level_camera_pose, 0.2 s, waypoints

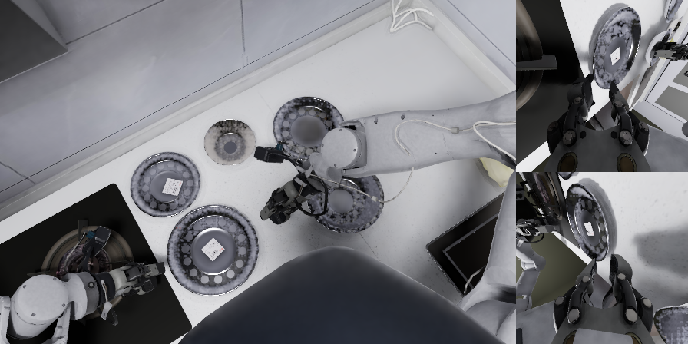R 21 868 250, -65 68 -34, 61 73 31, 23. L -216 865 126, 60 72 35, 64 -70 33, 25. Camera 938, 0 93 38, 100 0 0
R505717312435568466561573531023 L446716281560572535564430533025

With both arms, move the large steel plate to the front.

R502718312436568465560573532024 L447718282562571534563429533024
